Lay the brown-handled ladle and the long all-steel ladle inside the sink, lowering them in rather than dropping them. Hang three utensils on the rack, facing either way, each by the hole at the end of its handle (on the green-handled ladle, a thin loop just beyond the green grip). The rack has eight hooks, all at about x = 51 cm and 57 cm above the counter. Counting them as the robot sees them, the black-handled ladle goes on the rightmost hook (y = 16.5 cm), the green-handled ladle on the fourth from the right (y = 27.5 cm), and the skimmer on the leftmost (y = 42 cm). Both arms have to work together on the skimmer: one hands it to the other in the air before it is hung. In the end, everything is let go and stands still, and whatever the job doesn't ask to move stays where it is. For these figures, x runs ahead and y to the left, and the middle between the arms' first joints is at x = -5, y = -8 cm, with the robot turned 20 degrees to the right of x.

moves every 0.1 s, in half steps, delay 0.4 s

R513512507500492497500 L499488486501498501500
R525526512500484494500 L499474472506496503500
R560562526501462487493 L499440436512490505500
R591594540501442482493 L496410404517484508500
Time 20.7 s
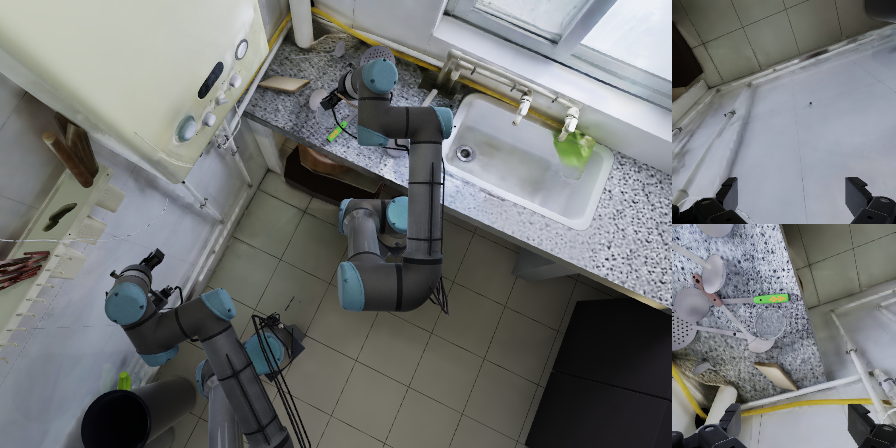C578 R497792412466588534428500430087 L368794285468588534429501430088

R618622552502424474488 L497382377523480510500
R638640560502410472488 L496364357527476512500
R648650564503404470489 L494352347529478513500
R655656565502400469489 L494346345527478514500
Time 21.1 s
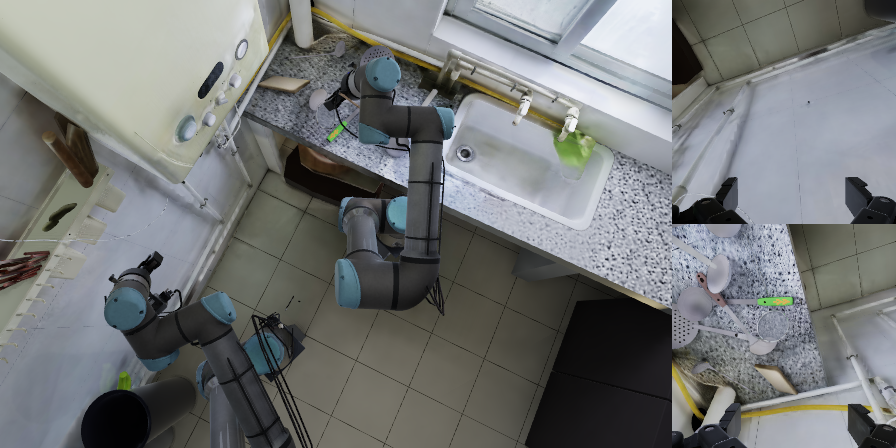C578 R500795413466588532433502425087 L368791282466587535430502429088

R660658566502398469489 L490340346526482519500
R660660566503398467489 L487334349523486522500
R661660567503398467489 L483330353519492523500
R661662567503398467489 L478324359517496526500
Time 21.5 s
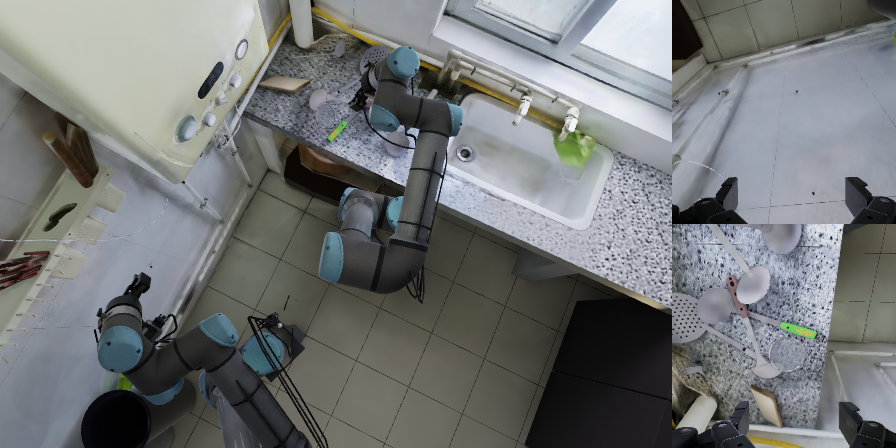C578 R516811421468592522463509407075 L367776266459582541436506423088

R663662569503398467488 L472320365514500529500
R663662569501396466489 L468318370511504532500
R661662570501396466488 L467324380507508534500
R661662570501396466489 L464330388504510534500
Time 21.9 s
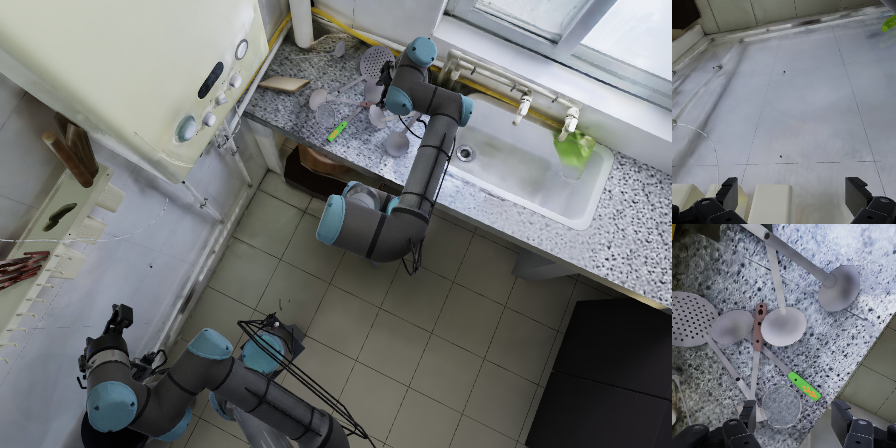C578 R535830429474596510506512401065 L365757248451574546441510420088

R655660568502406469490 L471362411504508528500
R650658565502414472490 L476390429504508522500
R631648556501436479495 L484428453502504515500
R614636548501454484500 L490456472500502508500
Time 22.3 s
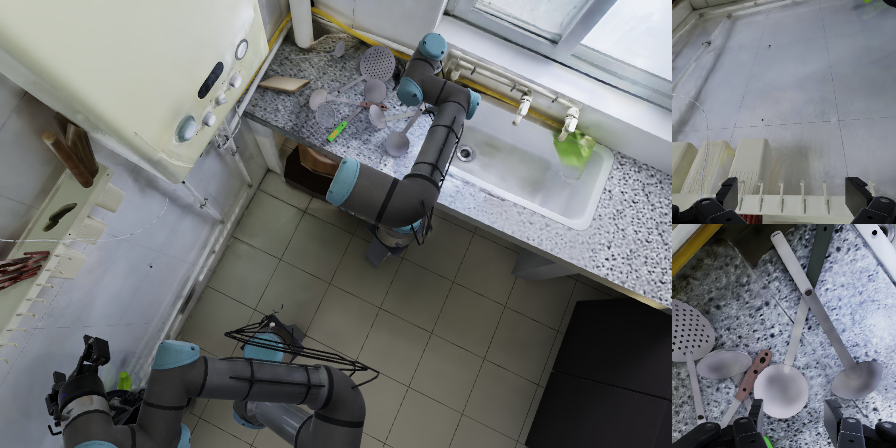C578 R552847436484599503544510411053 L362738234444566550439507421088

R586608536500472492500 L495476485
R563584526500484494500 L498488493
R540556515500492497500 L500494497
R523534508
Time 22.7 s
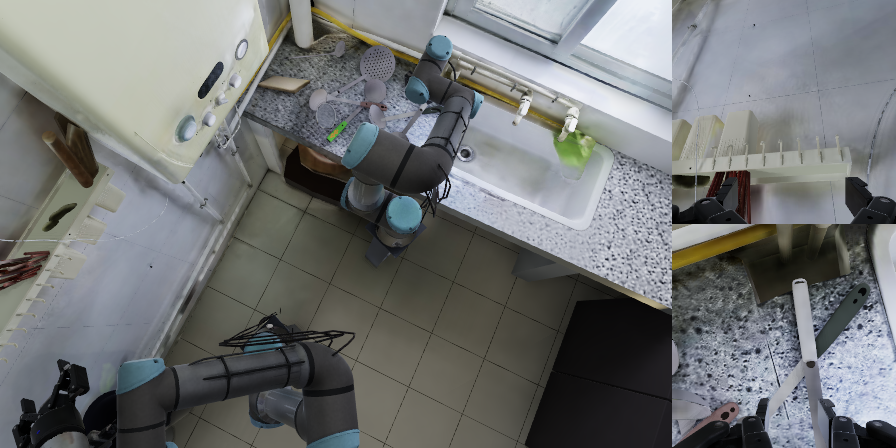C578 R570866445496600500575503434044 L359722224438559553436501423088

R513518504
R507510501
R503506500
R503504500
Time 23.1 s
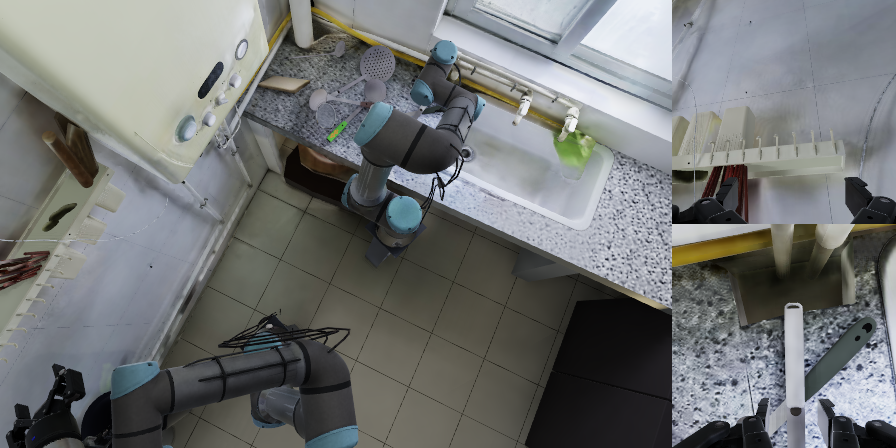C578 R581878449500600500582500443043 L358719222437558553436500424088

hold
hold
hold
hold
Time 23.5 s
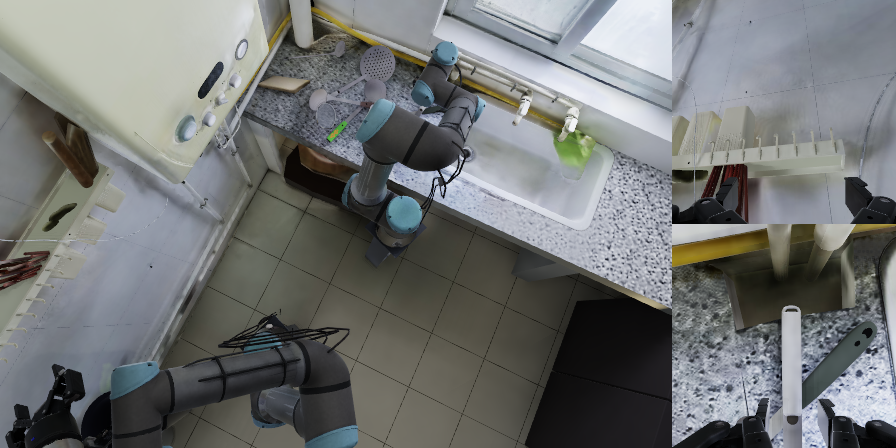C578 R582880450500600500583500444043 L358719222437558553436500424088

hold
R497506500
R496512499
R494530497
R496546496
R496554496
R497556497
R499546499
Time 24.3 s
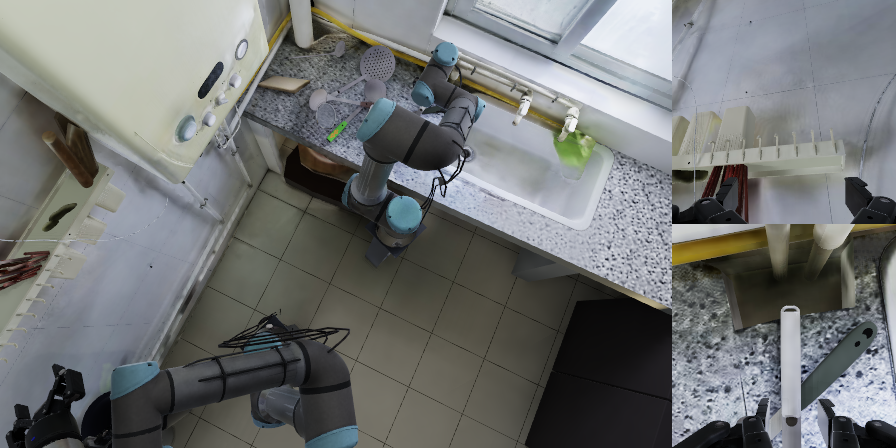C578 R582881449500600500583500444043 L358719222438558553436500424088

R497536500
R499524501500498500460
R499514501500498500460
R499508501500498500460
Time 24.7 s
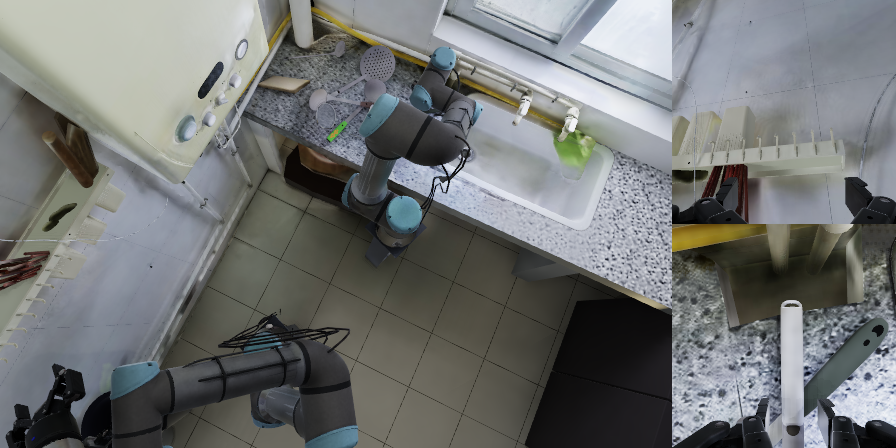C578 R581886449500600500583500444043 L358719222438558553436500424088

R499504499
R499502499500500500472
R499496499500500500475
R499484499500500500475
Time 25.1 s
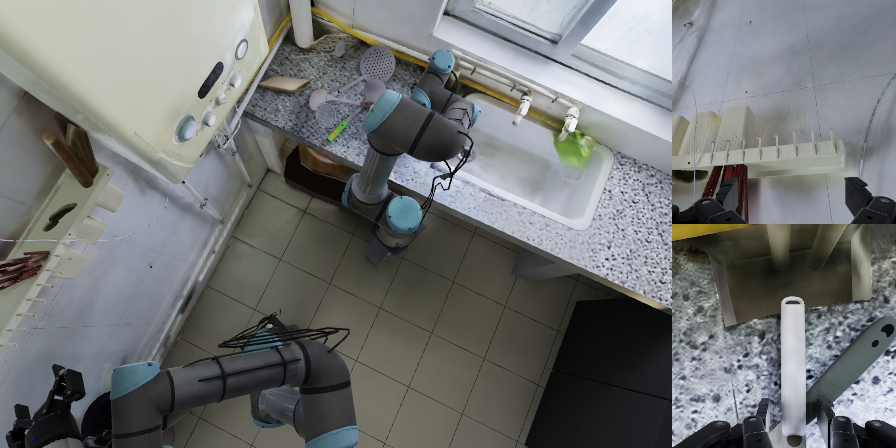C578 R581890449500600500583500444035 L358719222437558553436500424088

R499470499499500501475
R499434499
R499402501
R500366503
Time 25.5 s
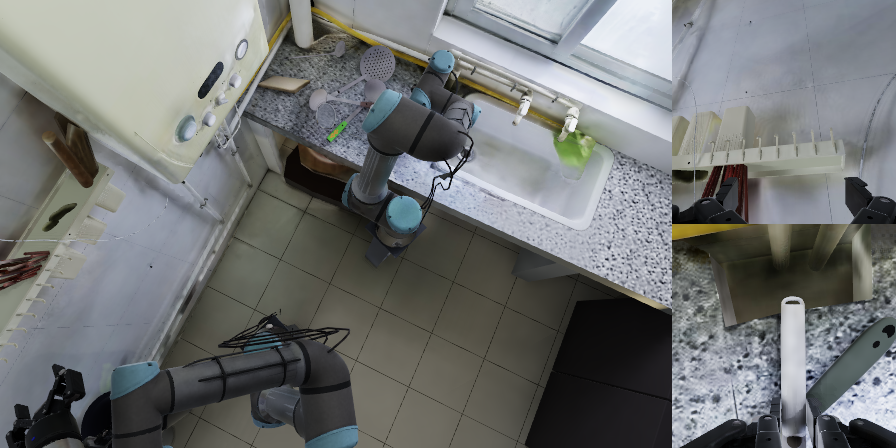C578 R581890449500600500583500444024 L358719222437558553436500424088

R500340503
R500354503
R500374500
R500412500
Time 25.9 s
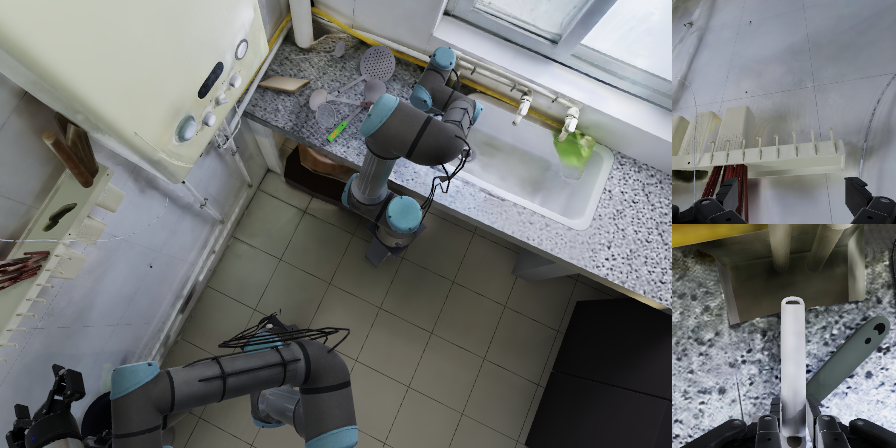C578 R581885449499600499583500444024 L358719222437558553436500424088

R500444500
R500466500
R500480500
R499488501
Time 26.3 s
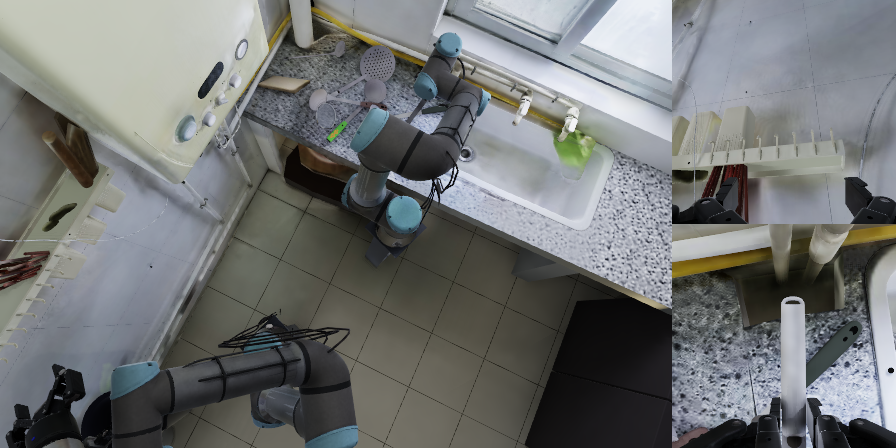C578 R581868449499600499583500444024 L358719222437558553436500424088

R499492501
hold
hold
hold
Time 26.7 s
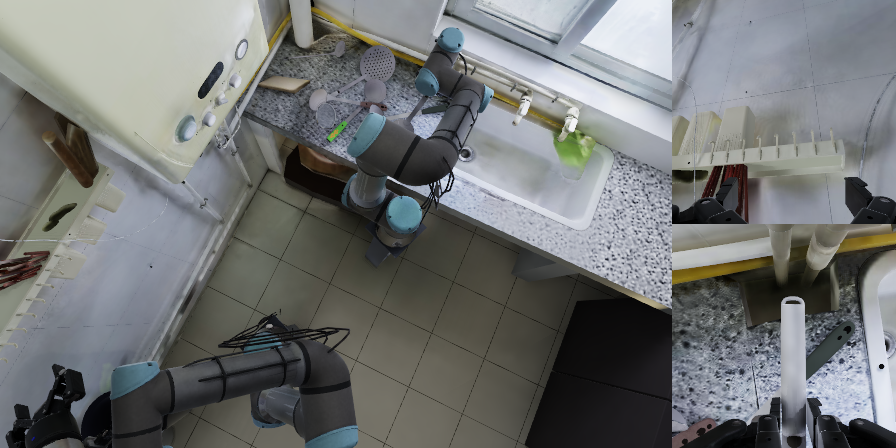C578 R581863449499600499583500444024 L358719222437558553436500424088

hold
hold
hold
hold
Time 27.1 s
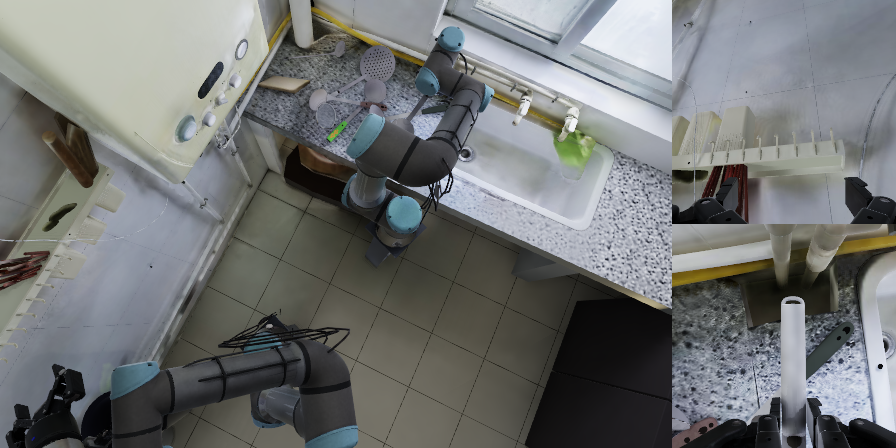C578 R581862449499600500583500444024 L358719222437558553436500424088

hold
hold
R501504499
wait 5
R514500485501508499490
R529502472501518499490
R564504434501540499490
R595506403501560499490
R624508375500578500490
R642510356500588500490
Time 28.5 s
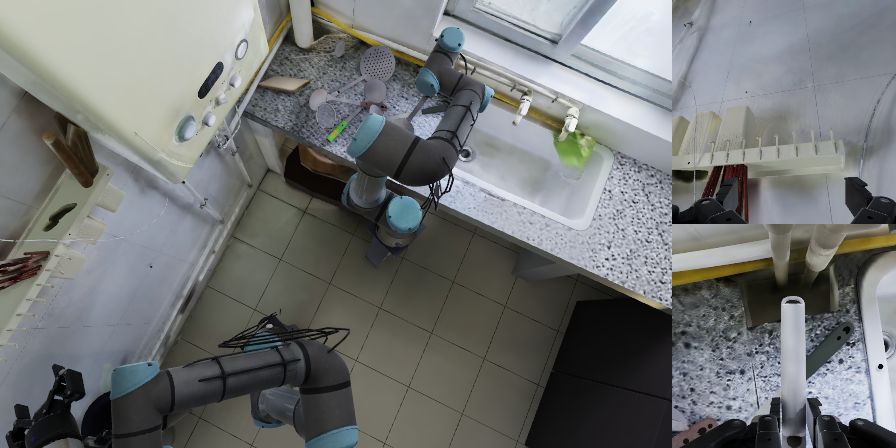C578 R582863448499600500582500443024 L358719222437558553436500424088

R652510344500594500490
R656512340500598500490
R661514341500598500490
R665514345500596500490
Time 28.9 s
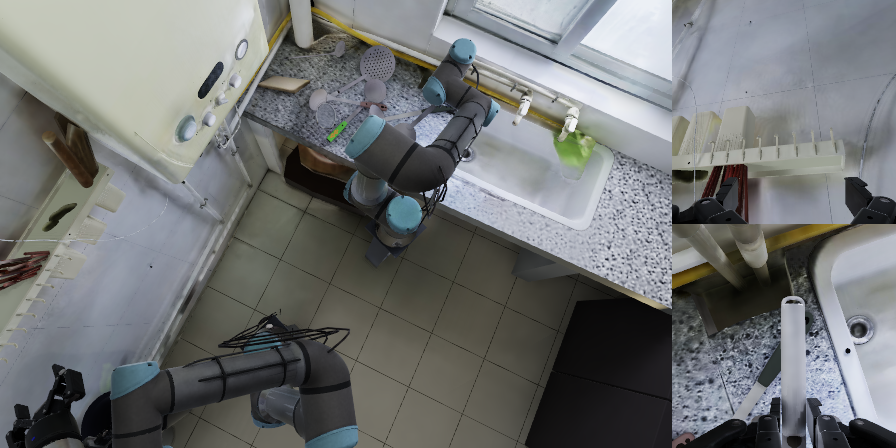C578 R592864438500600500568500427024 L358719222438558553436500424088

R676518357501590499490
R683520370501584499490
R694524385501578499490
R701528397500572500490
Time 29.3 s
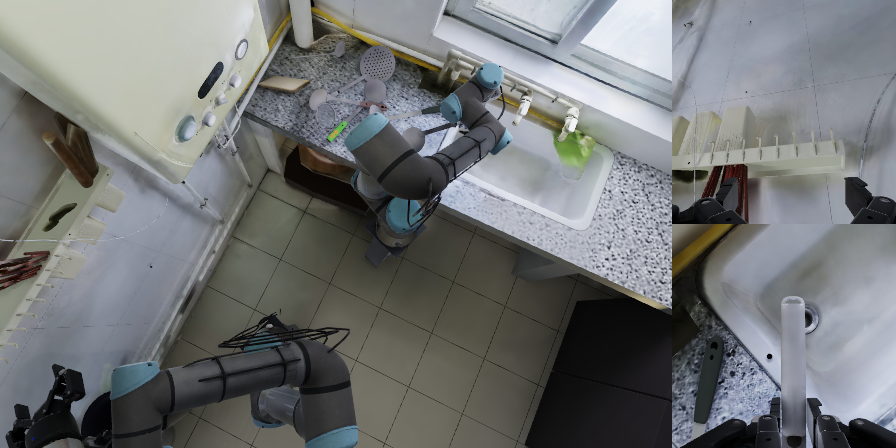C578 R608865422499600500539500408024 L358719222438558553436500424088

R710528408500568500490
R713530414500564500490
R699546426500558500490
R684564433499552499490
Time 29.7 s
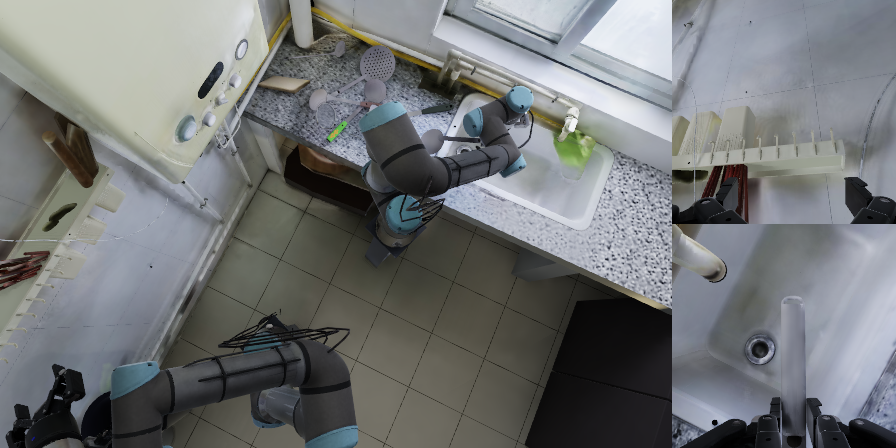C578 R632868404500600500499500400024 L358719222438558553436500424088

R648600455499540499490
R615632473499528499490
R581664498501518499490
R554688518504510498490
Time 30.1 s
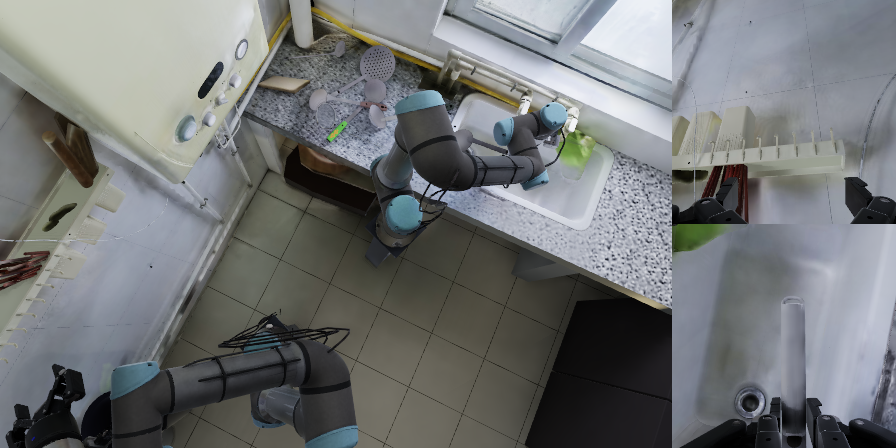C578 R657872394499600500473500404024 L358719222438558553436500424088

R540692542510512495490
R531692561515514495490
R529682584524522492490
R529670601529528489490
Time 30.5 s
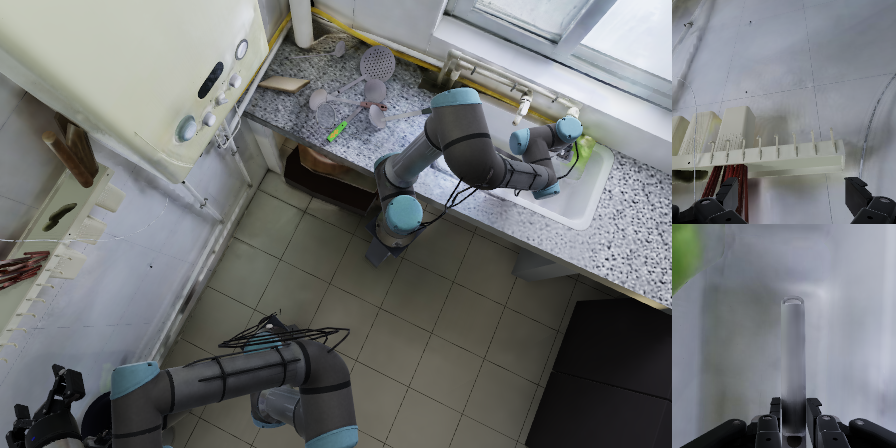C578 R672887390500600500460500408024 L358719222438558553436500424088

R526650595528528490490
R522634583525526491490
R515612557517518494490
R511594538511512497490
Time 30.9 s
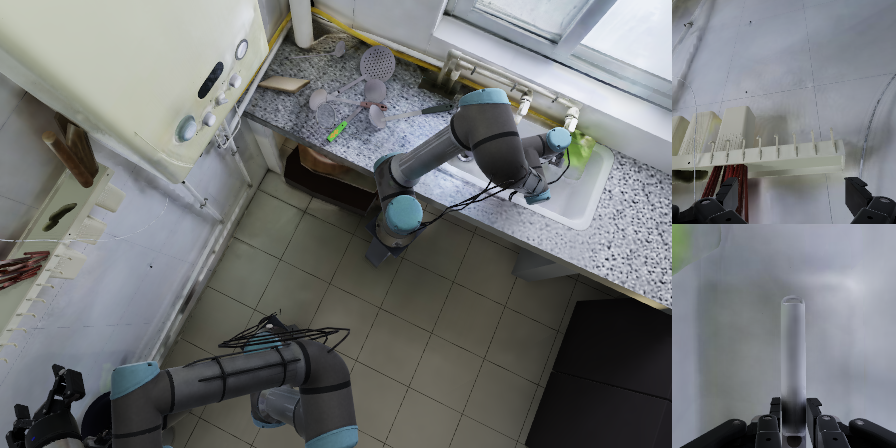C578 R677907395502600504456504410024 L358719222438558553436500424088

R507572522507506498490
R503552511
R502534507501502499514
R502522504501500499507
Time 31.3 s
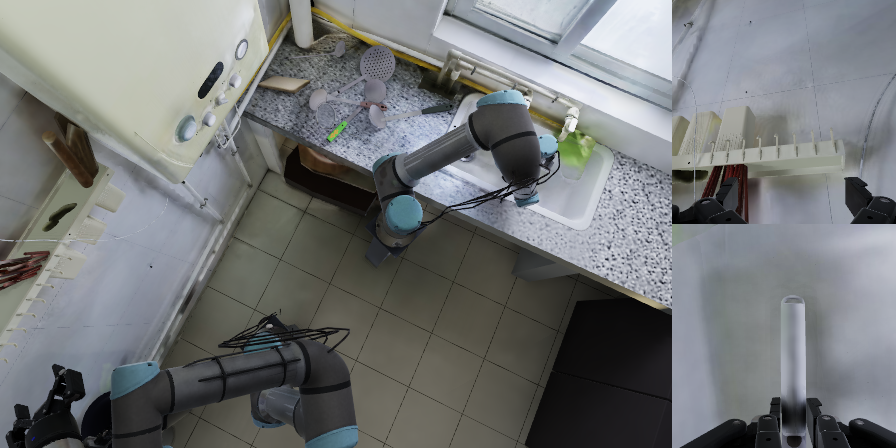C578 R680926406507599515446516418024 L358719222438558553436500424088

R502514504501500499521
R503508503500500500521
R503506503500500500516
R503502503500500500513
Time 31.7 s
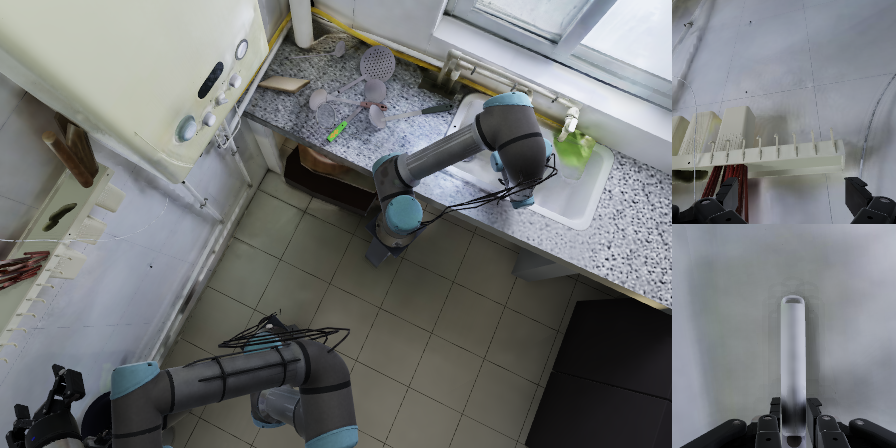C578 R680934407508598517444518419024 L358719222438558553436500424088

hold
hold
hold
R494482495497500500500
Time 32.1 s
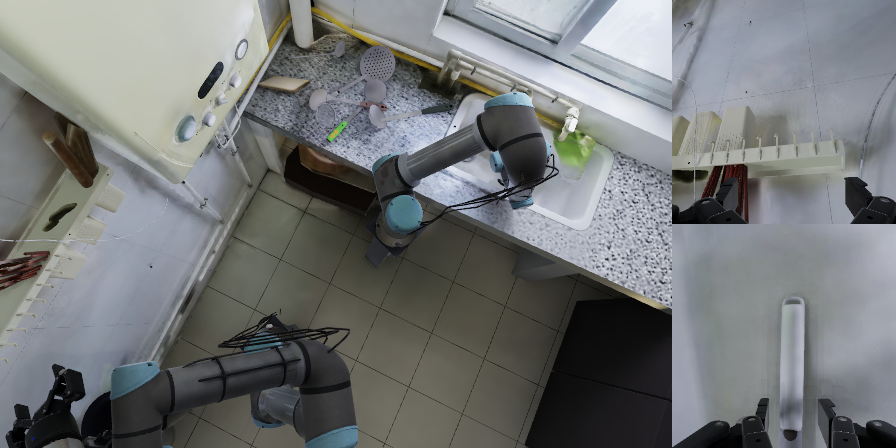C578 R680935408508598517444519419044 L358719222438558553436500424088

R488464486494500503500
R473414467487500505500
R458370451482500508500
R444334440476500511500
R432312432475500512500
R418300441476500511500
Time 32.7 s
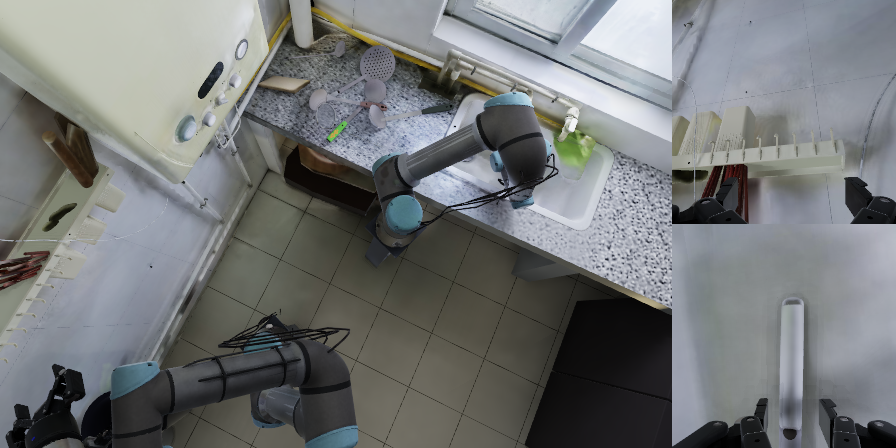C578 R680934407507598516444517419046 L358719222438558553436500424088

R409296451481500509500
R394296473486498506500
R384300490490498505500
R366314509494490503500
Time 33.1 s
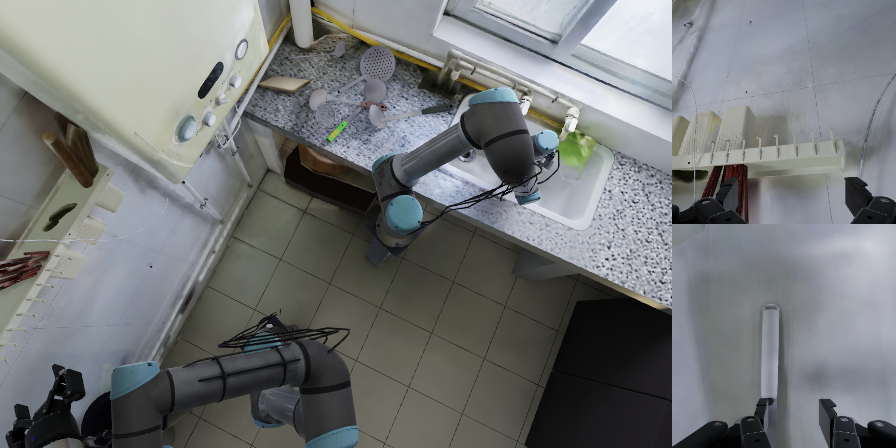C578 R674916401503600508444508418046 L358719222438558553436500424088

R354328526497484500500
R333352542500470500500
R320374557500460500500
R307398570500448500500
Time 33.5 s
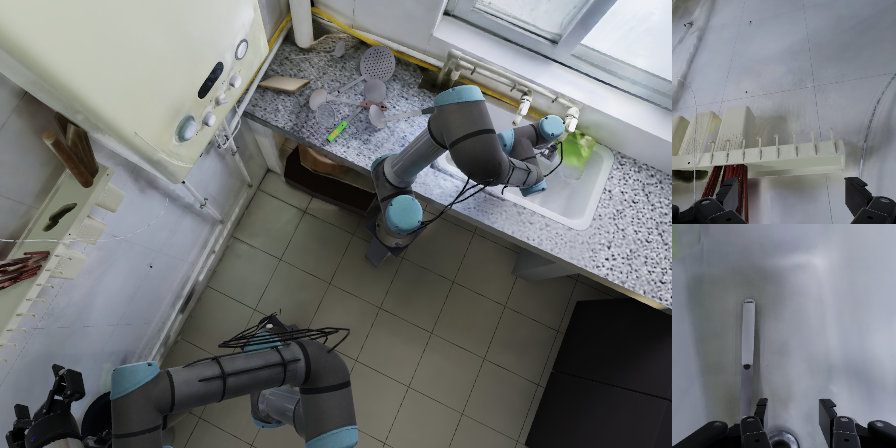C578 R663892397500600501444501417046 L358719222438558553436500424088

R302416581500442500500
R304446600500436500500
R309470615500432500500
R319500637500428500500
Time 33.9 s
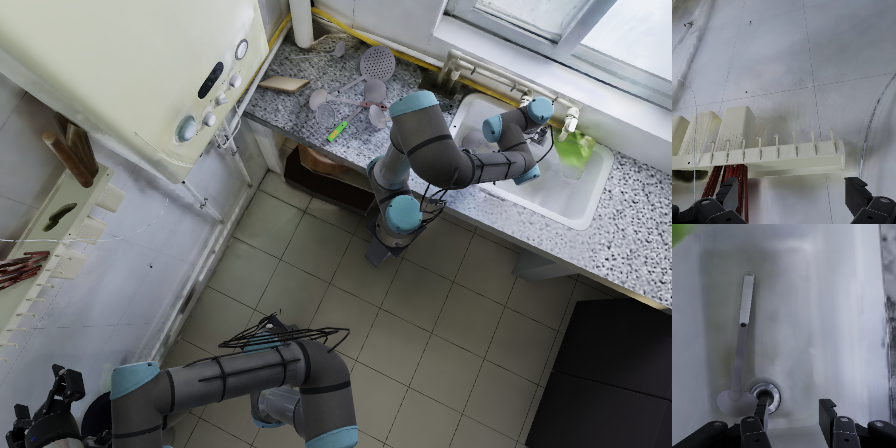C578 R644873402500600500453500412046 L358719222438558553436500424088

R326524655500426500500
R335546664500428500500
R345562667501432499500
R367578650501446499500
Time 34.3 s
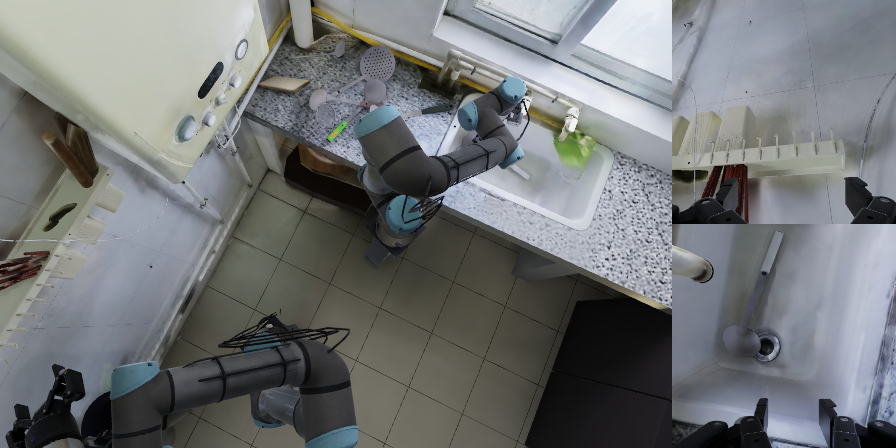C578 R621865413500600500477500403046 L358719222438558553436500424088

R385590630501458499500
R415584595500474500500
R439572569500486500500
R463550542500492500500
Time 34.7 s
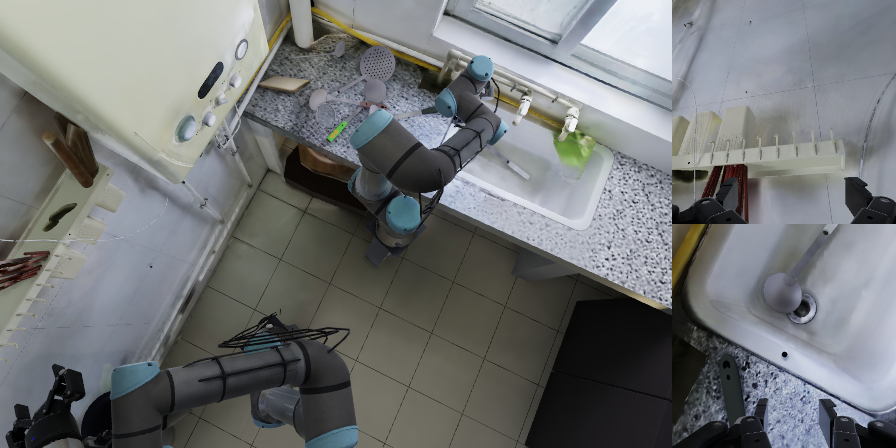C578 R601870432500600500506500400046 L358719222437558553436500424088

R480530525
R491516513
R495508506
R497502503
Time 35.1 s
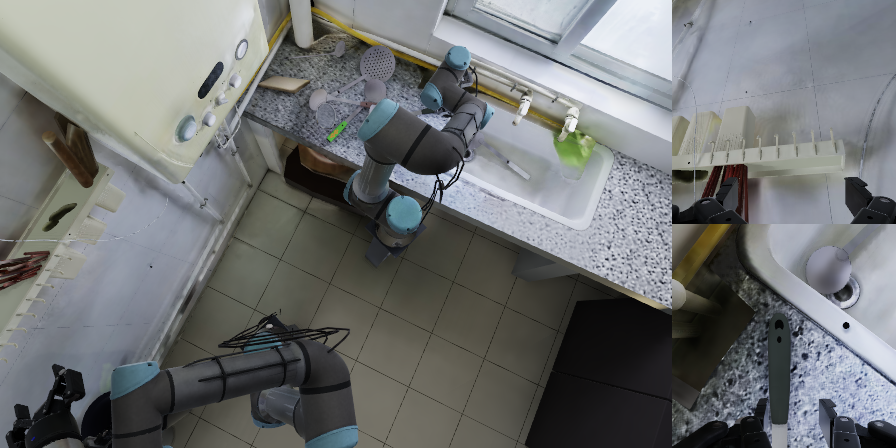C578 R590880445500600500520500402046 L358719222437558553436500424088

hold
hold
hold
hold
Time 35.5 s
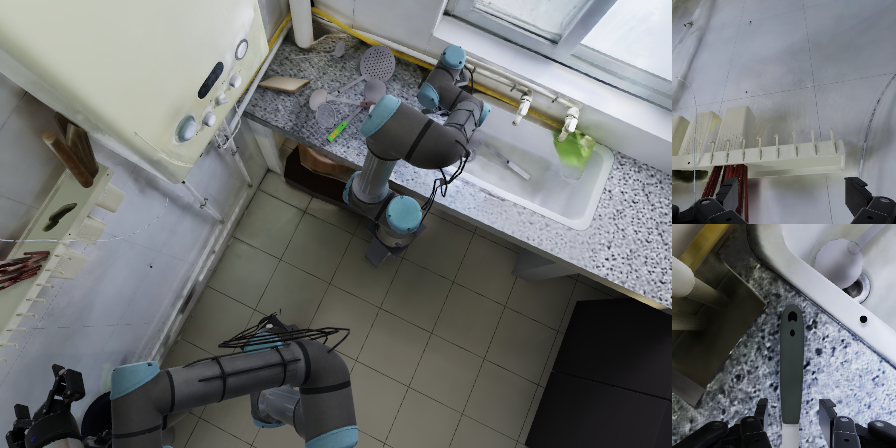C578 R588882447500600500521500402046 L358719222437558553436500424088

R501506499
R501514499
R501532499
R500550497
R500558497
R500560497
R500550497
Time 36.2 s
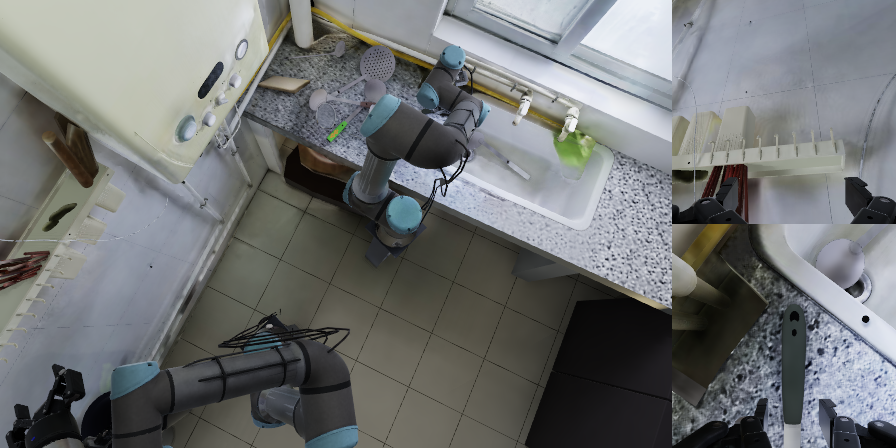C578 R588883448500600500521500402046 L358719222437558553436500424088

R501540499
R501528499500500500460
R501518499500500500460
R501510499500500500460
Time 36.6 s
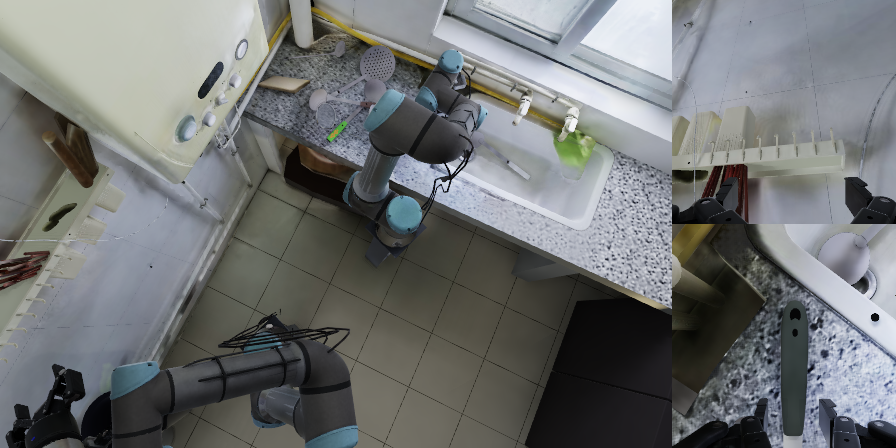C578 R588889448500600500521500402046 L358719222437558553436500424088

R499506499
R500504500500500500470
R501502499500500500477
R500490497499500501477
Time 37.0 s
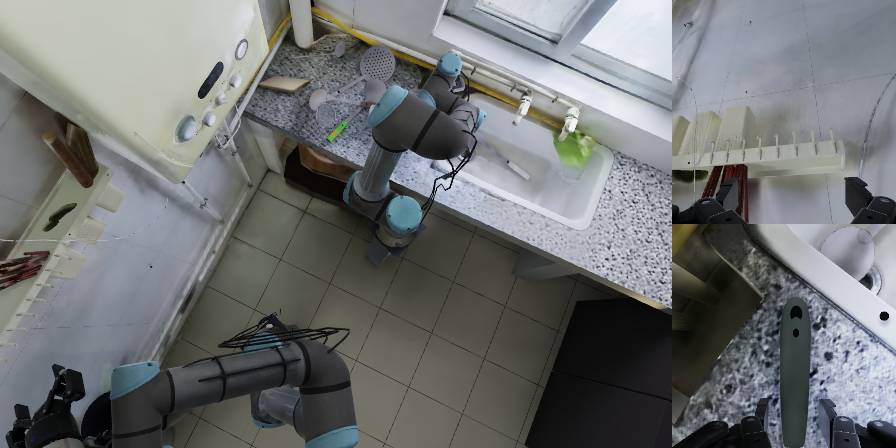C578 R588893448500600500521500402037 L358719222437558553436500424088

R500476497499500501477
R500442497
R500406500
R500368503
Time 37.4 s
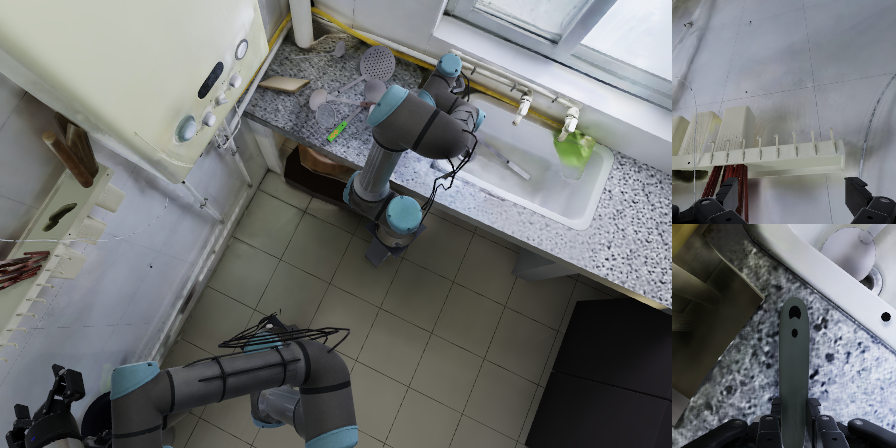C578 R588893448500600501521500402023 L358719222437558553436500424088

R500340503
R499352501
R499372501
R500412500
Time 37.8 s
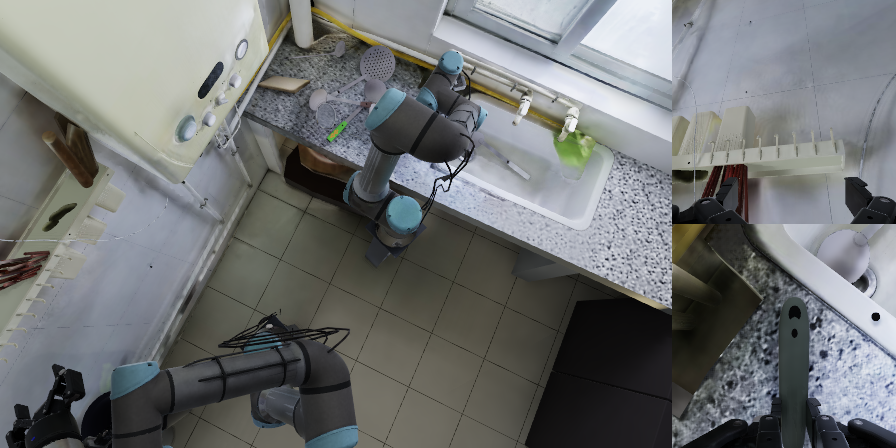C578 R588888447500600500521500402023 L358719222437558553436500424088

R500444500
R500468500
R499482501
R499488501
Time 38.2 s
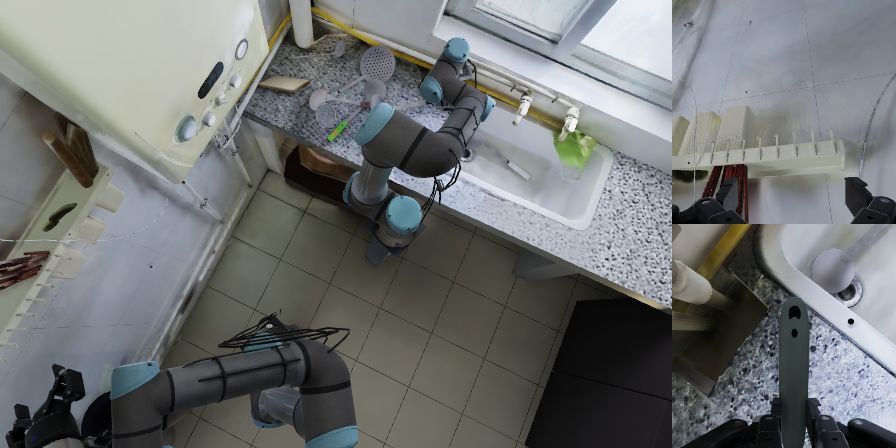C578 R588871447500600500521500402023 L358719222437558553436500424088

R499492501
R500496500
hold
hold
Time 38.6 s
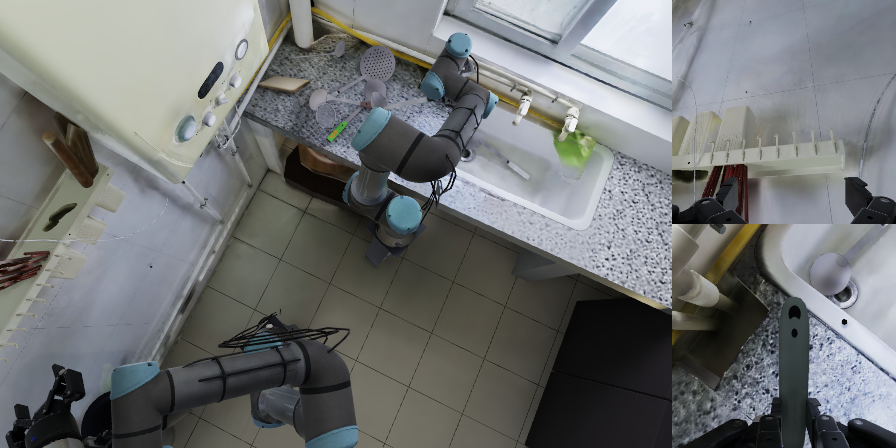C578 R588867447500600500521500402023 L358719222437558553436500424088

hold
hold
R485496489500496500490
R468488479500492500490
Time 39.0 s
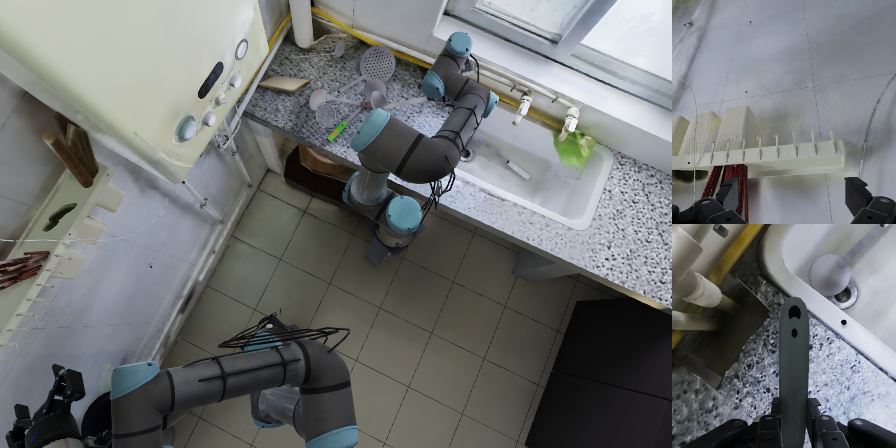C578 R588866447500600500521500402023 L358719222437558553436500424088

R424470449500482500490
R387454422500472500490
R353440400500464500490
R333432383500458500490
R320426374500456500490
R314424369500454500490
R311424366500454500490
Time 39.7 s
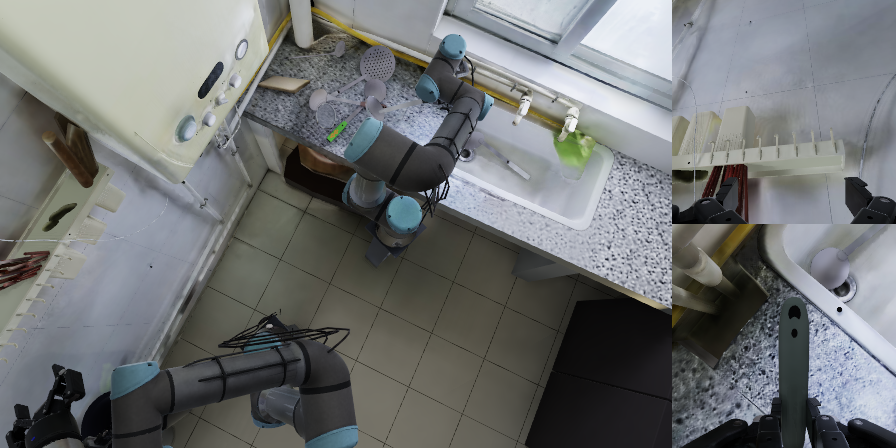C578 R581862443500600500527500404023 L358719222437558553436500424088

R312424364500452500490
R311424363501452501490
R311424363503450503490
R309424365507448504490
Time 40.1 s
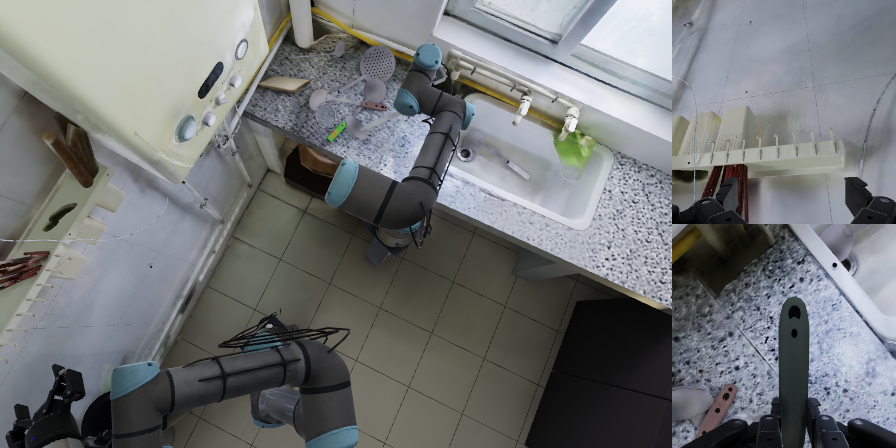C578 R560853429500600501544501410023 L358719222437558553436500424088

R308426366510448507490
R307426367516446509490
R305426369522444512490
R304426370526442516490
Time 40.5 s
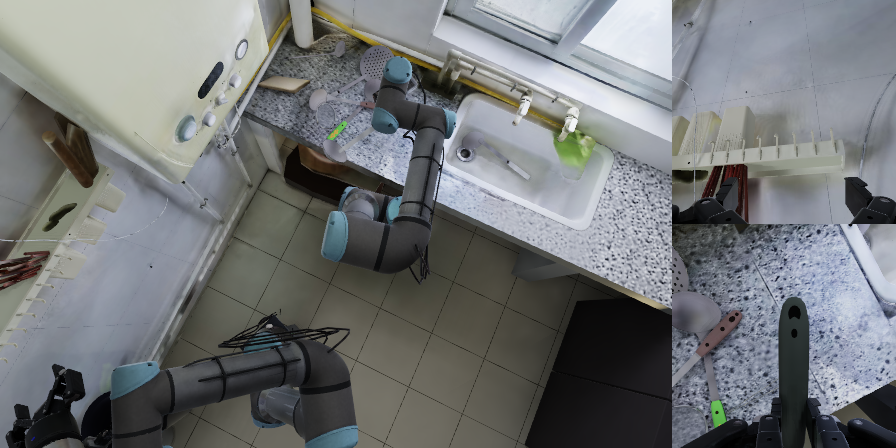C578 R537844413500600501561501421023 L358719222437558553436500424088

R304428370530440517490
R303428372535436521490
R300428372538436524490
R300430372541434527490
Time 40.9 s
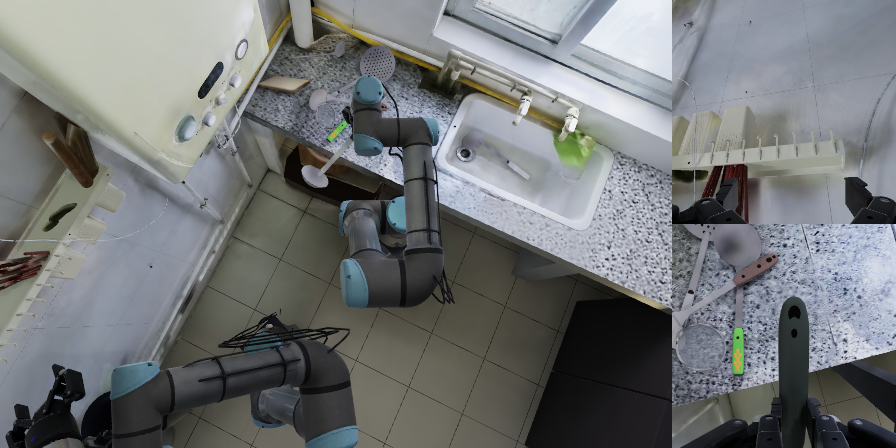C578 R516836399496600506575507434023 L358719222437558553436500424088

R298430371542434528490
R298432371542432528490
R297434369542432528490
R297432369545434528490
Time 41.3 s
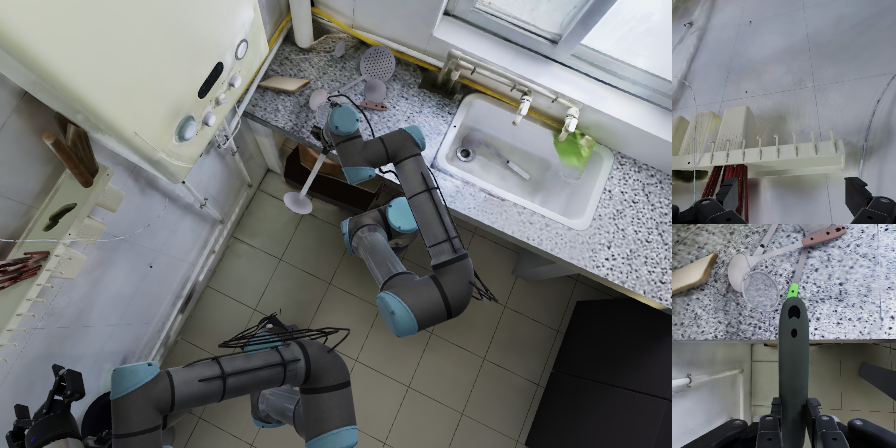C578 R489827383484597518589522461023 L358719222437558553436500424088

R298430368545434528490
R301426365548436528490
R304424362548438528490
R309422356551442525490
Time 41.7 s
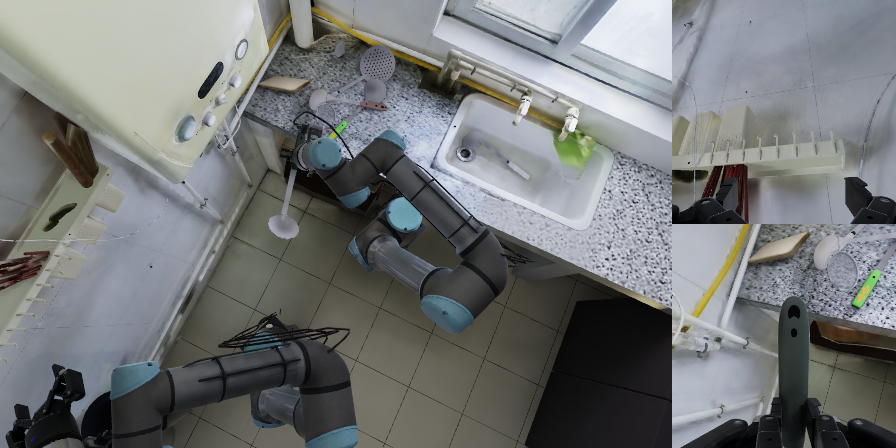C578 R465818368467590528593537492023 L358719222437558553436500424088

R314420353552446523490
R320416347556450522490
R325414344560452520490
R332410340563456520490
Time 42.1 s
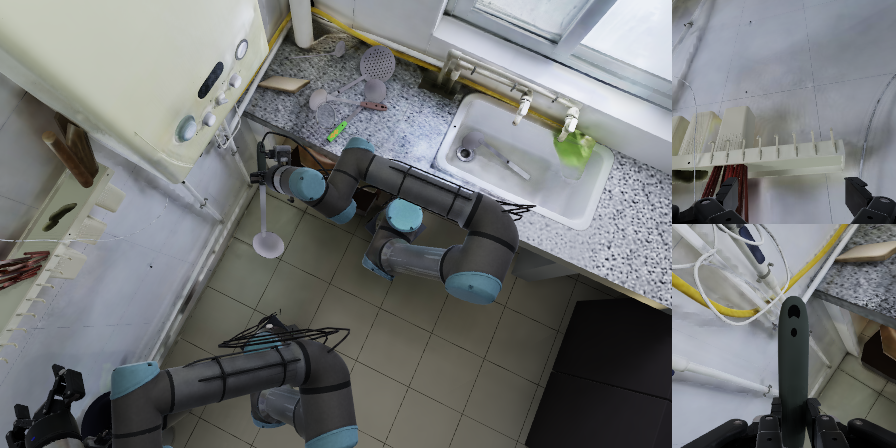C578 R441810353449579534586545525023 L358719222437558553436500424088

R336408335566460520490
R343406331567464519490
R346404328569466520490
R349404328570468518490
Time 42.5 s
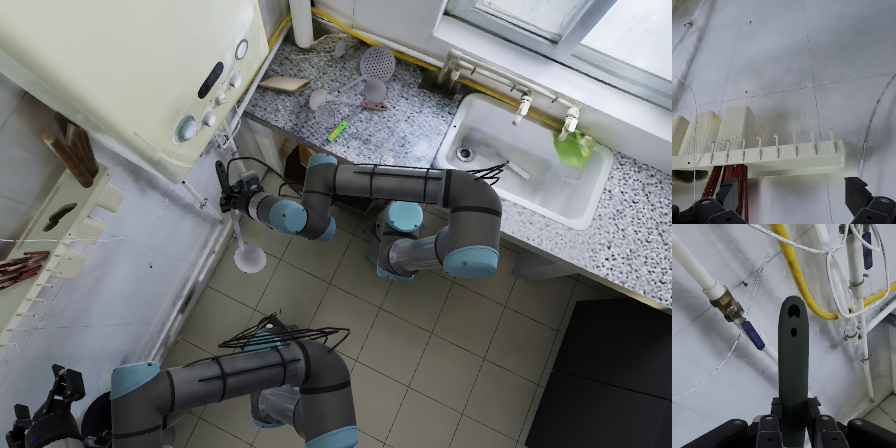C578 R419800335434565537573543553023 L358719222437558553436500424088

R352404327570468518490
R354414337566472517490
R357422349559476516490
R360440368547482514490
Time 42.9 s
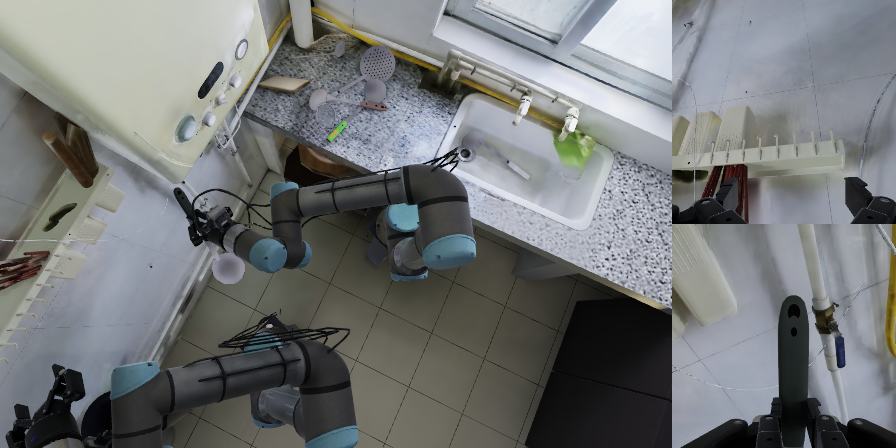C578 R399788316423548542560531574023 L358719222437558553436500424088

R365454386537486513490
R375468406529492510490
R382478421522494509490
R404486439516498506490
